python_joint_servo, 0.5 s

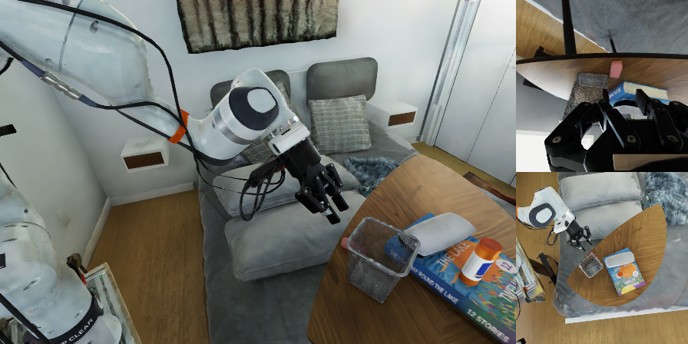R joints 4 -2 -25 -127 -56 135 96, 524 -314 82, 13 -70 -70, 98 20 -2, 41. Camera 137 -507 451, 54 64 -55, 75 -66 -2
arm.servo_j([0.065, -0.028, -0.428, -2.217, -0.981, 2.361, 1.677])
arm.gripper.move(0.041)

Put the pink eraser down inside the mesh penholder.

arm.servo_j([0.062, -0.047, -0.425, -2.248, -0.992, 2.385, 1.690])
